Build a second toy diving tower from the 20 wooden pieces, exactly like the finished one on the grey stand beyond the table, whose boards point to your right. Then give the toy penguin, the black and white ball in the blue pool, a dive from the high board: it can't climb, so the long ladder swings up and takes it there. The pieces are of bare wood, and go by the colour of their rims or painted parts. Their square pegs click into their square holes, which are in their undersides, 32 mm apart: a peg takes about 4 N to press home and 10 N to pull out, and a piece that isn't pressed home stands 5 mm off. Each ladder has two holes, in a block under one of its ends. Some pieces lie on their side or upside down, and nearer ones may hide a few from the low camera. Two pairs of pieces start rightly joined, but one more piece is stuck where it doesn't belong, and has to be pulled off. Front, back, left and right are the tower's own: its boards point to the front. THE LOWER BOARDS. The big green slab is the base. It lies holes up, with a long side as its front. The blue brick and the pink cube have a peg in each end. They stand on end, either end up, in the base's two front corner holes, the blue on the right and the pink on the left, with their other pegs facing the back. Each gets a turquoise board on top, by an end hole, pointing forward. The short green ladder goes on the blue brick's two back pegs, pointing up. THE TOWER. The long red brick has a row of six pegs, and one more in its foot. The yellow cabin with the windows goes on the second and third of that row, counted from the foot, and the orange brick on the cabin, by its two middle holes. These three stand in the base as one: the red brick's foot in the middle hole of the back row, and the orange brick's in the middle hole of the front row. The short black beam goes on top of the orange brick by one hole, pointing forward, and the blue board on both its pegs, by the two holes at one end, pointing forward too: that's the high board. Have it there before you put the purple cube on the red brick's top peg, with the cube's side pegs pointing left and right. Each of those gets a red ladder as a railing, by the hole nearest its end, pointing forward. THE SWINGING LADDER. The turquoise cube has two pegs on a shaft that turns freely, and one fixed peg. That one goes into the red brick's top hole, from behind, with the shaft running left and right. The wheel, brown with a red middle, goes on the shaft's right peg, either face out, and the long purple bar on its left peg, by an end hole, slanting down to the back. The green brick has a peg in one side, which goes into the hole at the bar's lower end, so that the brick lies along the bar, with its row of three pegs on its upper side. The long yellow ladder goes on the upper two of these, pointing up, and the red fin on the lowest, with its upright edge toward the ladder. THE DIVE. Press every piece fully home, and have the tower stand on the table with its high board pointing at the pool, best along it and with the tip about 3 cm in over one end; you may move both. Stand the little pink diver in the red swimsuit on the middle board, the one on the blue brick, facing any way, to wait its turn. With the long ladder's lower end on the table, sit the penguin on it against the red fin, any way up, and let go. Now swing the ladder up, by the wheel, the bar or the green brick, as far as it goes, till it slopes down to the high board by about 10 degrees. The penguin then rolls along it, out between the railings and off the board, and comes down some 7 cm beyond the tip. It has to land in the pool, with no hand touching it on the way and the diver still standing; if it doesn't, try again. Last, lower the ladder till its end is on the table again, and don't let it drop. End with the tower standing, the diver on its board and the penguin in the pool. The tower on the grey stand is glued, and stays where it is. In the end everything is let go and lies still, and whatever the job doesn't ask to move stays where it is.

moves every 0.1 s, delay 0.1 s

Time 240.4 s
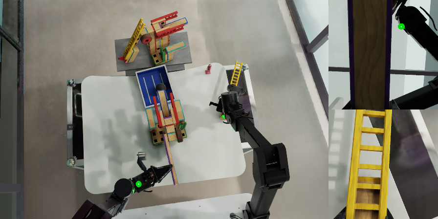C573 R574782341517585550595500468031 L511751269590501544499400504031

R466453466500496501490
R464456455498496501490
R467459451498496501490
R472461448498496501490
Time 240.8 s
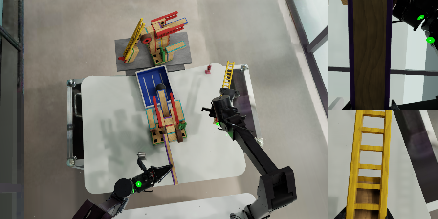C573 R561764326512586550597501475031 L511750269590501544499400504031

R475462446498496500490
R476462445499495500490
R477462444499494500490
R472463447499491500490
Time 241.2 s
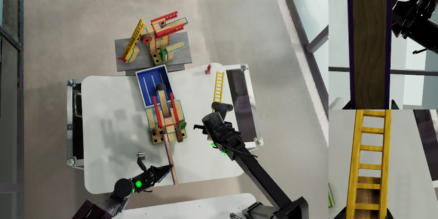C573 R550749306507586550599501485031 L511750269590501544499400504031

R467464450500489499490
R462475449501487500490
R460485447501486500490
R468502442500486500490
